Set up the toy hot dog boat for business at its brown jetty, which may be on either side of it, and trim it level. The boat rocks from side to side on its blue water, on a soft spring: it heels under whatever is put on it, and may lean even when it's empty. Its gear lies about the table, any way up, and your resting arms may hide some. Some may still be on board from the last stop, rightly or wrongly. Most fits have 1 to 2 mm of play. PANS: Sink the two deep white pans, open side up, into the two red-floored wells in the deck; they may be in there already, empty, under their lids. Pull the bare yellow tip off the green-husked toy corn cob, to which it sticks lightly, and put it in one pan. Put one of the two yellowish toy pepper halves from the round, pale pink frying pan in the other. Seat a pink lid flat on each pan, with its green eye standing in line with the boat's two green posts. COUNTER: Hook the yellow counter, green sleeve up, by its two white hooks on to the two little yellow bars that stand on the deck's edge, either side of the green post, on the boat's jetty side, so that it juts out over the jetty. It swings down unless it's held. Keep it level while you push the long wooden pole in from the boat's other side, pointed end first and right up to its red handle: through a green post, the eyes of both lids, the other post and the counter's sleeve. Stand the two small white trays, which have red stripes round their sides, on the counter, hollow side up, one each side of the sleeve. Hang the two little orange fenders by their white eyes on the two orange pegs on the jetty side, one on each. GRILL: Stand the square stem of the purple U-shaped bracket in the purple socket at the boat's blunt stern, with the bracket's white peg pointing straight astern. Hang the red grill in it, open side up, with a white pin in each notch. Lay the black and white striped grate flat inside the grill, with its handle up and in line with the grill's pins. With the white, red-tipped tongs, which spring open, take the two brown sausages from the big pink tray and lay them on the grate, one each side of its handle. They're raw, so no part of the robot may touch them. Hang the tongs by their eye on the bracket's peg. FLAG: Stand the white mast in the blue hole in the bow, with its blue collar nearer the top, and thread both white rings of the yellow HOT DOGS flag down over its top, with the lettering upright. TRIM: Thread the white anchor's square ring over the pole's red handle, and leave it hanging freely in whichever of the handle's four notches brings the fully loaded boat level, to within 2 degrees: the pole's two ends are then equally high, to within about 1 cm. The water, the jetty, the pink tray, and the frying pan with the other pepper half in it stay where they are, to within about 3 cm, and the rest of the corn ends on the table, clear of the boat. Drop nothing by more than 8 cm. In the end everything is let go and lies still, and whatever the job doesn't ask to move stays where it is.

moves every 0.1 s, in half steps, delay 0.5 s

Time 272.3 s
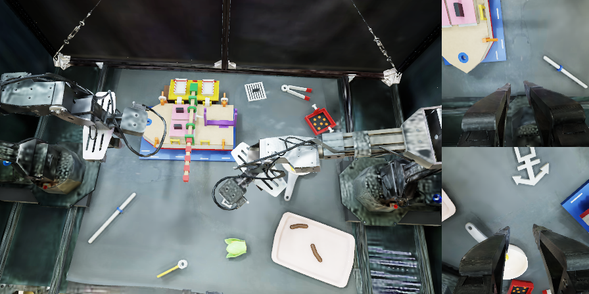C570 R522697300497600500432498573026 L439668316516599502495503400015

R477520487500482502500 L498518500500498508500
R481512487500484500500 L500518502500498508500
R485508487500486500500 L502518502500498508500
R487504489500488502500 L502518502500498508500
R489500488500488502500 L502518502500498510500
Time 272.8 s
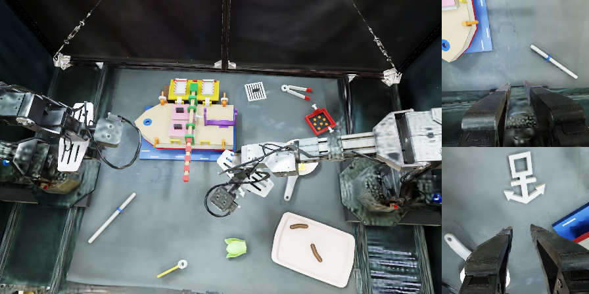C570 R516706300499600500422500562019 L429669309519598499494500400015

R491500488500490502500 L502518502500498508500
R491498488500490502500 L502518502500498508500
R489498488500490502500 L502514502500498506500
R491496488500490502500 L502508502
R494490490500492504500 L502506502
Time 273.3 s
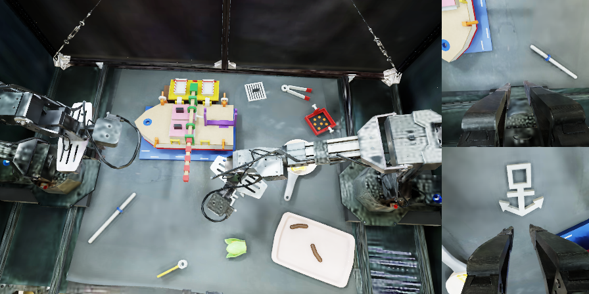C570 R512711300501600500417501556018 L429668309520598499494500400015

R496488490500494504500
R498486490500494504500
R498486490500494504500
R500486490
R500486494
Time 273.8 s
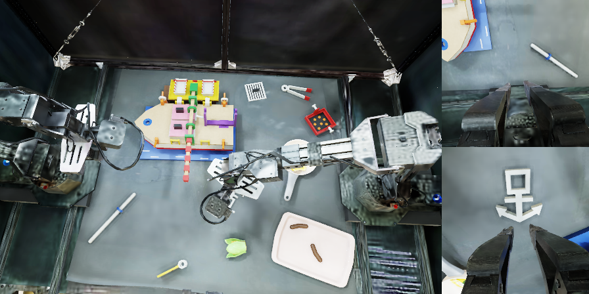C570 R511714299502600500415502553018 L429670309517599499494500400015

R500488498
R500490498
R502494498
R502496498
hold
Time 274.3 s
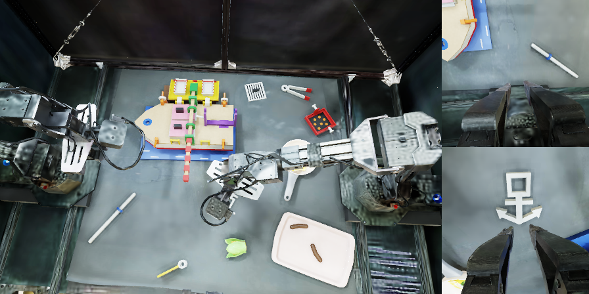C570 R511714298501600500414501551018 L429670309517599499494500400015

hold
hold
hold
hold
hold
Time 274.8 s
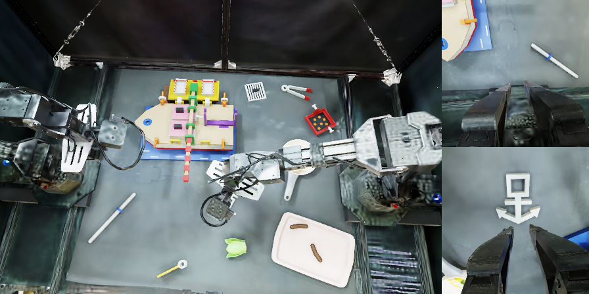C570 R510712298499600500414500550018 L429670309517599499494500400015

hold
R504518500500500498500
R508534500500500496500
R508546500
R506552500
R504544500
R504538500
R504536500
R506534500
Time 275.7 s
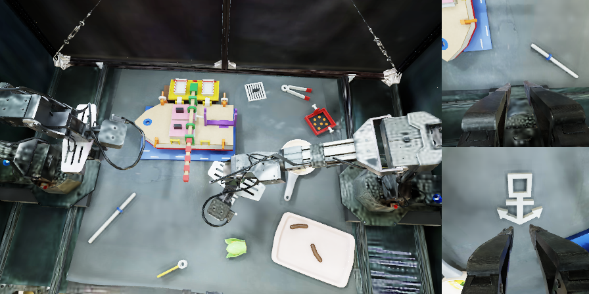C570 R511714298500600500414500550018 L429670309517599499494500400015

R504532500
R504530500
R506526500
R502524500
R498522500500500498500
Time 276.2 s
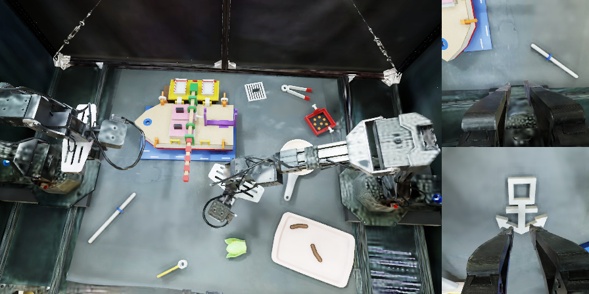C570 R511720298500600500413500550018 L429670309517599499494500400015

R494520500
R496516500
R498512500
R498512500
R498512500
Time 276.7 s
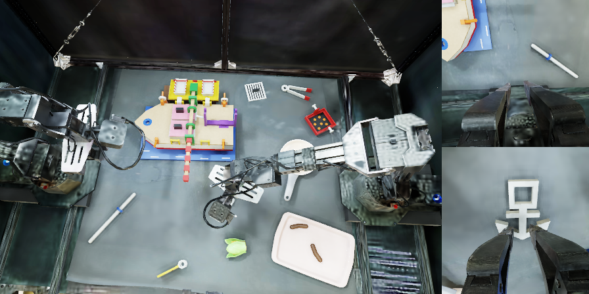C570 R511723298500600500413500550018 L429670309517599499494500400015

R498508500
R500508500
R502508500
hold
hold
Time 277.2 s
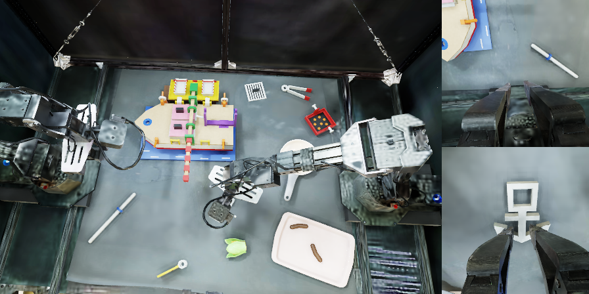C570 R511724298500600500413500550018 L429670309517599499494500400015

hold
R500500500500502500482
R500500500500502500482
R502502500500502500492
R502500502500500500492
R500500500500500500492
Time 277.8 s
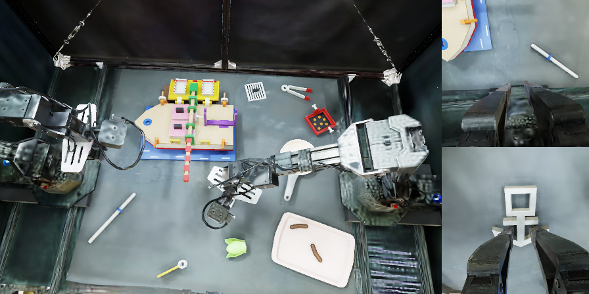C570 R510725298500600500413500550018 L429670309517599499494500400015

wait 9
R496470504500502502492 L516492507504494496500
R494442508498504504492 L535486514508486492500
R488430509496504506492 L539484516510488492500
R479414515487512515492 L553478520513484485508
R477408521477520517492 L567472523515478481508
R473404527473524521492 L579468524517476475509
R473408529471524523492 L583466522517476473505
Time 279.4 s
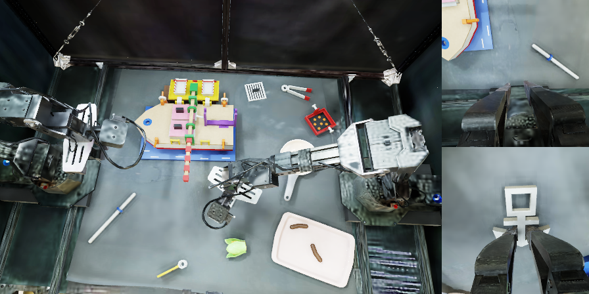C570 R511724298501600500413501550009 L430670310517599501497501400015

R477430519481516519492 L559472513511486479500
R477430519481516521492 L561470511511486479506
R475420519477518525492 L569464513513482473506
R479426519483514523492 L558468507511488477500
R479424527483516523492 L562464503509490476505
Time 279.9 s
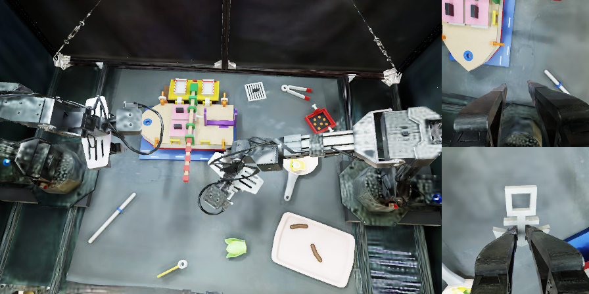C570 R509712300495599487420504559009 L443667315526595515516511402025

R479418525479516525492 L570458505509486472505
R481424521483514523492 L562464503507490476500
R481418529485516525492 L564460497507492474506
R479410529483516529492 L572454497509488470506
R481416523485512527492 L562460495507492472500
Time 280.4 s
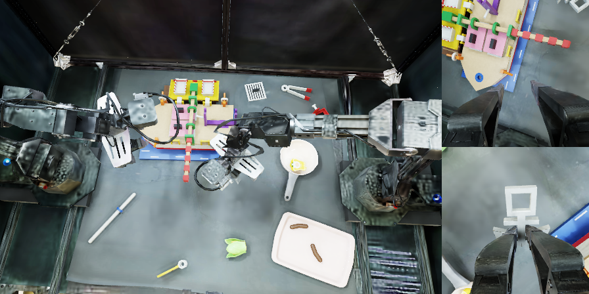C570 R506702304481595474427505568009 L456662318537589526531515406033

R485412531485514527492 L566456489507494472506
R483404533483514529492 L571452487505492468506
R485410531487514529492 L563454485505496470500
R487412531487514529492 L563452481503498470506
R489414525487512529492 L565450479503498468506
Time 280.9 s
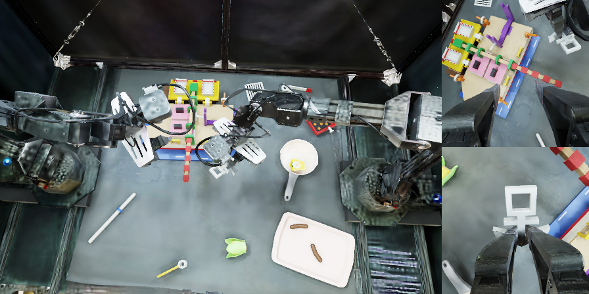C570 R503690308466587464434505575009 L469657319549580535544512411041

R493420520487512527492 L563452477503498468500
R497442516493508518492 L539464482503500480500
R499448516495506516492 L518472489501502488500
R499448514495506516492 L504478494502502494500
R501444514495506516492 L502482496
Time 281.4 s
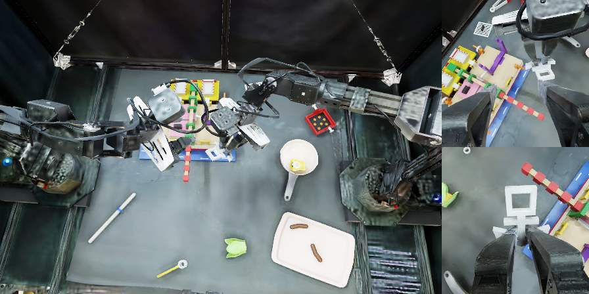C570 R501677314449576459441504581009 L483650317561569540551505414051

R503450516495506514492 L500482496
R501454514497504514492 L500482496
R500458510499504512492 L500484496
R500460510499504512492 L498484496
R500460508499504512492 L498484496
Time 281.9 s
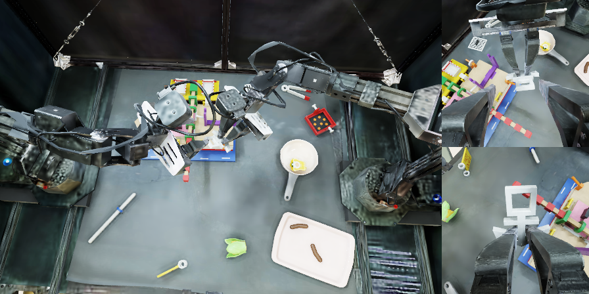C570 R500669317439568458446503584009 L489648315566563541553500415053

R500460508499504512492 L498486498
R500462510498504510492 L496488500
R500466508498504508492 L498492500
R502470506500502508492 L498496498
R500470504500502508492
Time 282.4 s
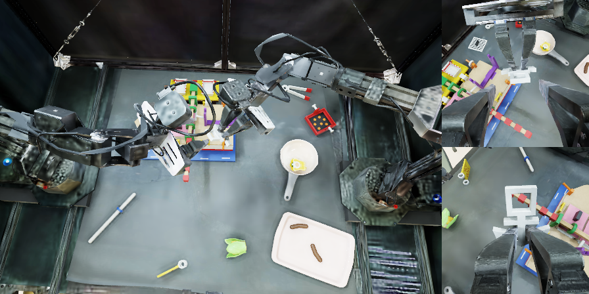C570 R500664319435563458447503585009 L489647315566562541553501415053

R500472504500502508492
R500474504500500506492
R502474504500500506492
R500480504
R498484502
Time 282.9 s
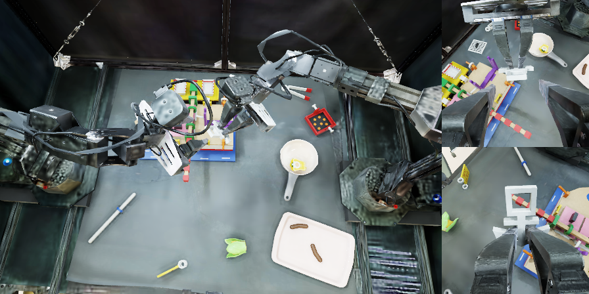C570 R500663320433562458449503586009 L489646314568561541552500415053

R498488502
R498494500
hold
hold
hold
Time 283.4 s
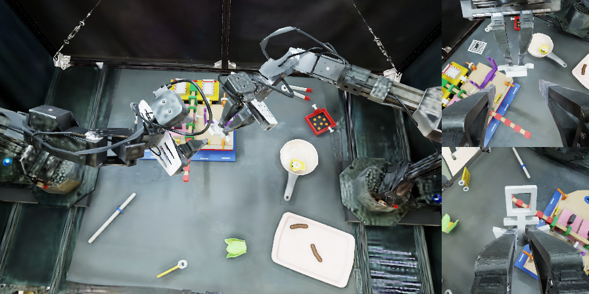C570 R500660321432560458449502586009 L489645314568561541552500415053

hold
L507516512498498502500
L513530523498496504500
L521538527
L525538529
L521528519
L519524515
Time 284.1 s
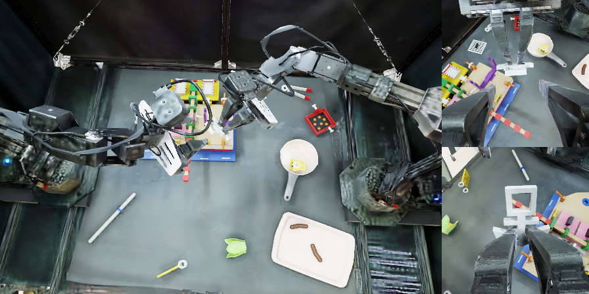C570 R500659321431560458449501586009 L489646314568561541552500414053

L517522515
L515522517
L515522515
L511516514
L512512507500498500500
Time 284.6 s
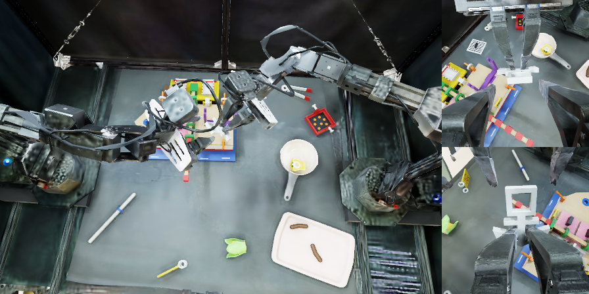C570 R500659321431560458449501586009 L492650318567562541553499415053

L514506503500500498500
L516504501
L512502503
L508502504
L506498506
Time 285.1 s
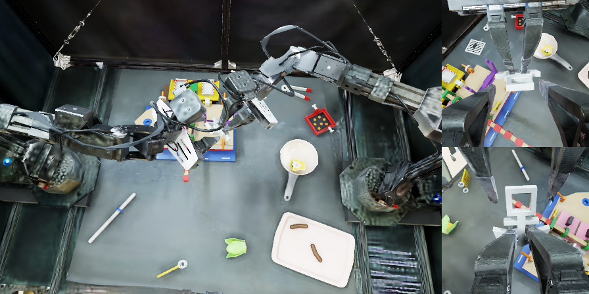C570 R500659321431560458449501586009 L495653319567562541552499415053

L506498506
L506496504
L506498504
L504496506
L502500506
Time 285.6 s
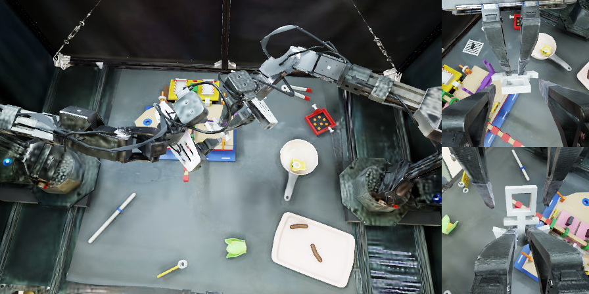C570 R500659321431560458449501586009 L496654318567562540552499415053

L502500504
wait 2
L500500500500500500466
L500500500500500500466
L500500500500500500479
L500500498500502500489
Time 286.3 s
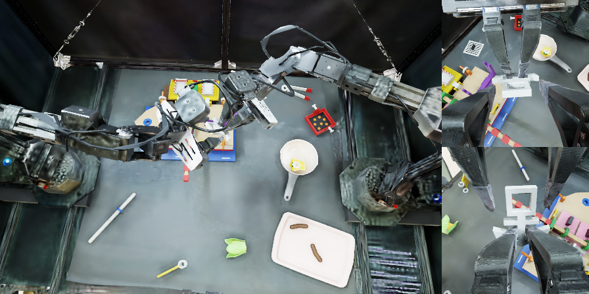C570 R500659321431560458449501586009 L497654319567562541553499415053

L500500498500502500489
L500500498500502500489
hold
hold
hold
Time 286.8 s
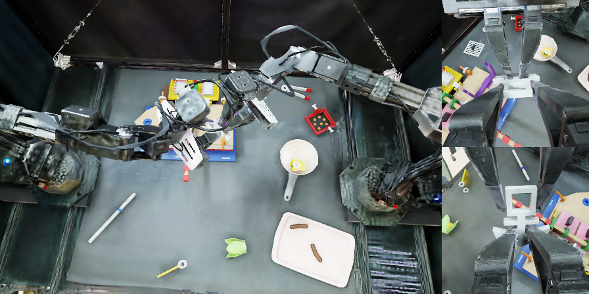C570 R500659321432560458449501586009 L497654319567562541553499415031

hold
hold
R500500500500502500514
R500500500500502500513
R500500502500500500509
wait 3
R521484511
R541466524
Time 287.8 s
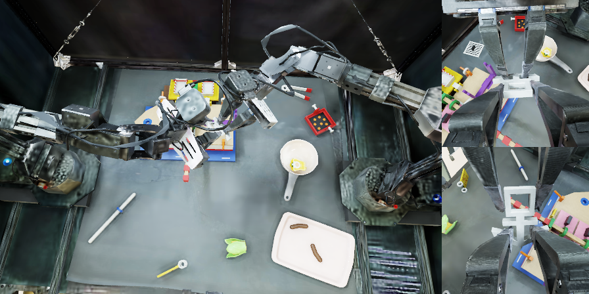C570 R500659321431560459449501586019 L497654320567562541552499415031

R556452535
R560450541
R539470526
R521490511
R506502504
R504504502
R502504502
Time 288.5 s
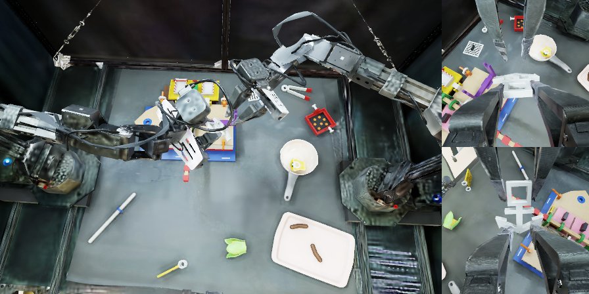C570 R506653325431559458449501586019 L497654319568562541552499415031

R502504502
hold
hold
hold
hold
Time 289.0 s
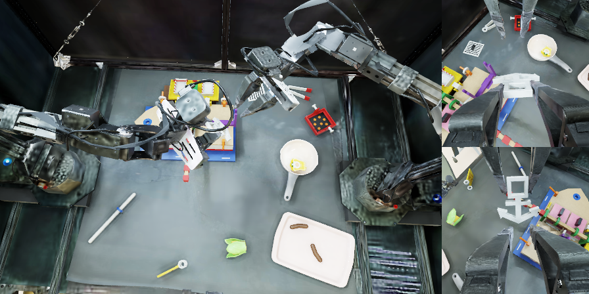C570 R510650327431559458449501586019 L497654319567562541552499415031

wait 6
R513512475500500490500 L498504492492494500490
R526524449497498478500 L497506484486488503490
R527524445497496480500 L497504484486488501490
R537526438497498478500 L499506480484486503490
R547528438499502472500 L497514480480482505490
R549526440499502472500 L499516480480482507490
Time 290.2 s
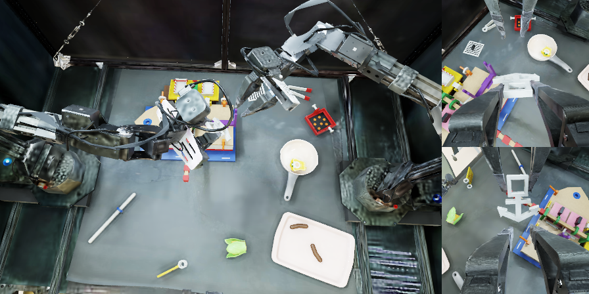C570 R510650327431560459449501586019 L497654319567562541553499415031

R555528439501502472500 L497516478478480507490
R562532445503504470500 L495520476476478509490
R558530449503504472500 L495518476480480509490
R562532453505506470500 L493518474480480509490
R568536455507510468500 L491520470478478511490
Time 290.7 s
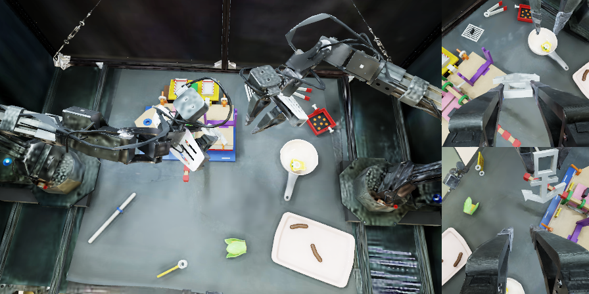C570 R517654317442570459452512587019 L494656317561568540562490422031

R562534461507508472500 L491516472480480509490
R567534467509508474500 L491518470480478511490
R573536471511512471500 L486516465479476513490
R563532475511510475500 L489516468480480511490
R567532481513512477500 L486518465481480513490
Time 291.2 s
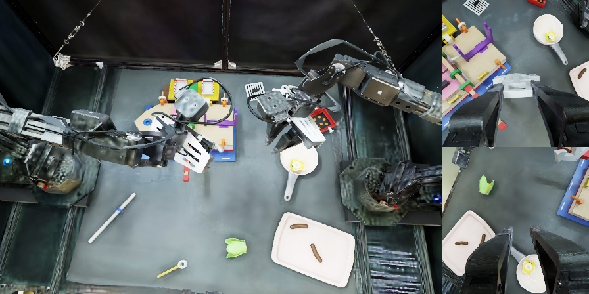C570 R529658307456582463462520590019 L492659313550578538575483436031

R575538487517518475500 L484520459479476515490
R562532489515512479500 L486518465483482513490
R564534495517514479500 L484524459483480515490
R574536503519520477500 L482534451479476519490
R558530501515514483500 L486530461483482515490
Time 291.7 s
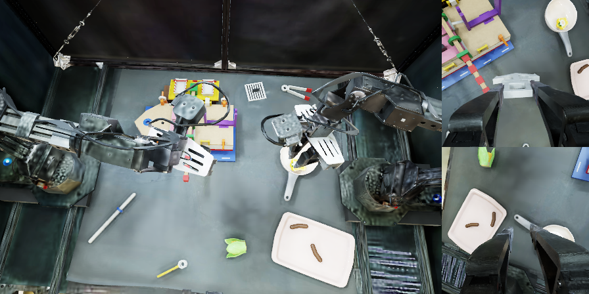C570 R543663301468591473475520595019 L488662307537587533586481453031

R550528506515512487500 L486544465487484515490
R551530512517516487500 L482560467489484517490
R553530512519518487500 L478576465489482519490
R536524508514510489500 L479586471489482519490
R518518505508502494500 L483586479491484514490
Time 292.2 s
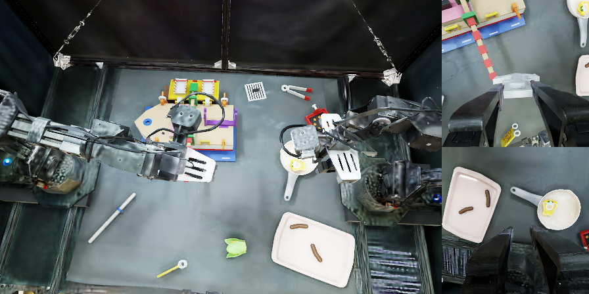C570 R557667299478597489493510599019 L483667299522594525595486471031

R508516504504498494500 L485578487494484510490
R504516502502498494500 L488562491496488508490
R502512502 L488552497496490508490
R500512504 L486546501496492508490
R500508504502500496500 L486542505498492508490
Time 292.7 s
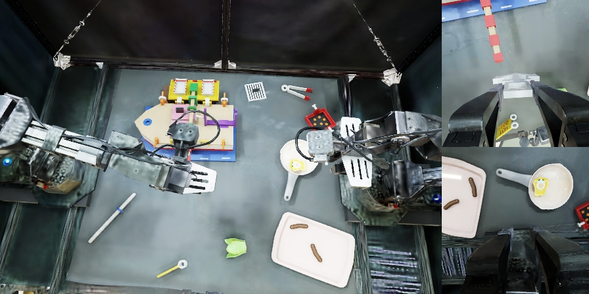C570 R566670301482598501505500600019 L480679293510598519599493485031

R498504502 L488536507498494508490
R498504502 L490532506498494508490
R498502502 L492528508498494506490
L490526508498494506490
L490526506498494506490
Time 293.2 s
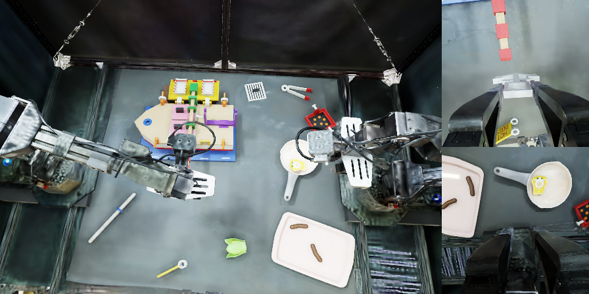C570 R566670301483599502505499600019 L478690291505599516600496492031

R498500502500500500500 L492524508498492506490
R498500504 L492524506498494506490
R498500502 L492518506500494504490
R498498502 L494514504500496504490
L494512504500496504490
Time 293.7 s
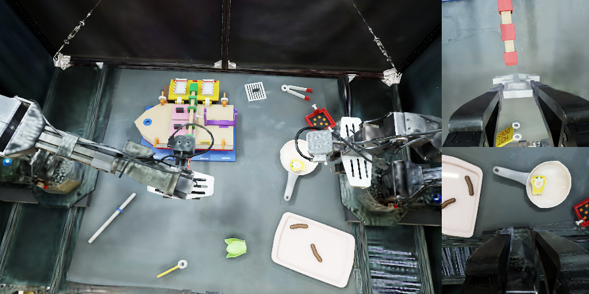C570 R566670301484599502505499600019 L477694292503599515600498494031

L494510504
L494510502
L494510502
L496510502
L498506504
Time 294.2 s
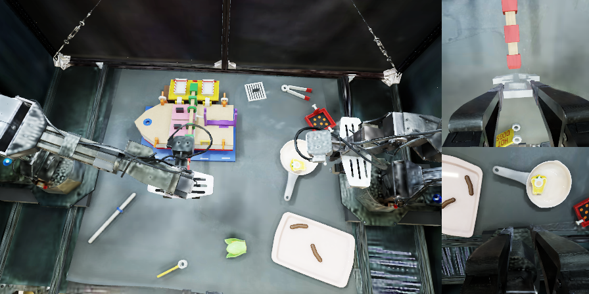C570 R566671301484599502505499600019 L476696292502599515600498496031

hold
hold
hold
hold
L502496506
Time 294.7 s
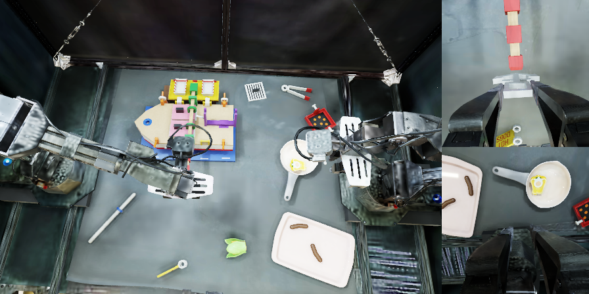C570 R566670302484599502505499600019 L476697292501599515600500496031

L502494510
L503492516498502498490
L502492510
L500496510498500500490
L500498510
L500496508
L500496506
L500496500
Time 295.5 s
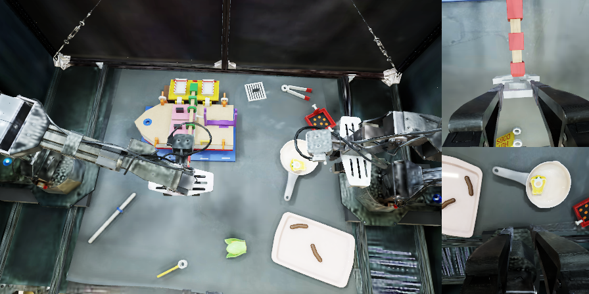C570 R566670302484599502505499600019 L476697294500599515600501498031

L500494500
L500494500
L500496500
L500496500
L500496500
